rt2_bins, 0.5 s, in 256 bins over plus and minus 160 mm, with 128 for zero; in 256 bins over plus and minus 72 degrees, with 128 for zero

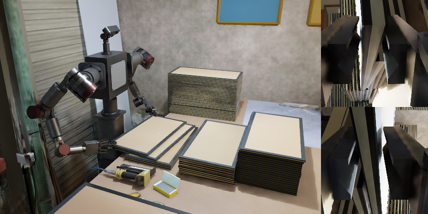R 76 -202 53, 58 80 -16, 9 13 99, 17. L 161 353 53, 64 -76 -12, -7 10 -99, 17. Camera 935 -1678 932, -32 88 -34, 94 34 0

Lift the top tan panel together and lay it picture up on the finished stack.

0 138 116 145 133 132 138 255 121 117 146 126 133 121 255
